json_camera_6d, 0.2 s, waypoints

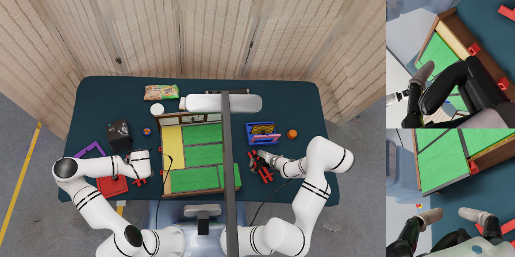R 275 189 1173, -54 68 50, 10 -54 84, 22, tips 14 95 117, 4 119 150, -8 77 94, -25 82 77, -43 75 77. L -194 187 1088, 65 45 62, -53 -32 79, 53, tips 23 89 127, 44 133 144, 34 76 79, 51 74 70, 61 80 51. Camera 1238, 1 -40 -92
{"right": {"position": [0.275, 0.189, 1.173], "rotation": [-0.837, -0.500, -0.221, 0.101, -0.539, 0.836], "gripper": 0.022, "thumb": [0.014, 0.095, 0.117], "index": [0.004, 0.119, 0.150], "middle": [-0.008, 0.077, 0.094], "ring": [-0.025, 0.082, 0.077], "little": [-0.043, 0.075, 0.077]}, "left": {"position": [-0.194, 0.187, 1.088], "rotation": [-0.552, 0.834, -0.028, -0.527, -0.323, 0.786], "gripper": 0.053, "thumb": [0.023, 0.089, 0.127], "index": [0.044, 0.133, 0.144], "middle": [0.034, 0.076, 0.079], "ring": [0.051, 0.074, 0.070], "little": [0.061, 0.080, 0.051]}}

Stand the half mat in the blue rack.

{"right": {"position": [0.266, 0.197, 1.166], "rotation": [-0.603, -0.794, -0.076, 0.175, -0.225, 0.958], "gripper": 0.029, "thumb": [0.014, 0.096, 0.117], "index": [0.004, 0.119, 0.150], "middle": [-0.008, 0.077, 0.094], "ring": [-0.025, 0.082, 0.077], "little": [-0.043, 0.075, 0.077]}, "left": {"position": [-0.194, 0.187, 1.088], "rotation": [-0.558, 0.829, -0.030, -0.526, -0.325, 0.786], "gripper": 0.060, "thumb": [0.023, 0.089, 0.126], "index": [0.044, 0.132, 0.144], "middle": [0.034, 0.076, 0.079], "ring": [0.051, 0.074, 0.070], "little": [0.061, 0.080, 0.051]}}
